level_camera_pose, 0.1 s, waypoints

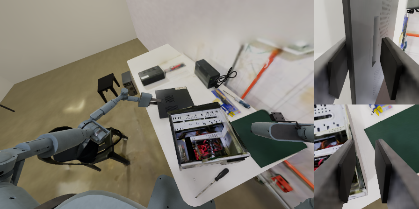R 343 485 194, 6 87 49, 99 1 -13, 21. L -124 746 599, 85 51 11, 50 -86 7, 33. Base. Head 23 55. Camera 794, -15 78 60, 98 18 0
R586621299506587549599501487021 L469687400585551511550414507033 B500500500 E500500

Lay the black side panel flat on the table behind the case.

R586621299506586550599500487021 L469690400582556511555417508035 E499499
